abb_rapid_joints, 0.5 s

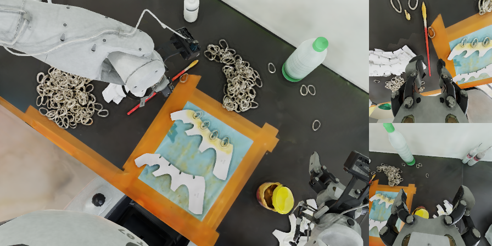R joints -89 -74 90 -128 -74 0 64, 455 -231 211, 80 15 -57, 18 -98 0, 120. L joints 3 -42 21 -104 -9 38 -42, 390 202 81, 19 -6 -98, -27 -96 1, 30. Camera 237 13 927, 12 10 -99, 62 -78 0
T_ROB_R: MoveAbsJ [-88.7,-74.3,89.7,-127.5,-73.7,0.3,64.5], vmax, fine, tool0;
T_ROB_R: g_MoveTo 120.2;
T_ROB_L: MoveAbsJ [3.3,-41.6,20.8,-104.4,-9.3,37.8,-41.9], vmax, fine, tool0;
T_ROB_L: g_MoveTo 29.8;

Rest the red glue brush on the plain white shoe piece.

T_ROB_L: MoveAbsJ [5.3,-41.3,18.1,-103.5,-8.8,39.5,-42.3], vmax, fine, tool0;
T_ROB_L: g_MoveTo 26.2;
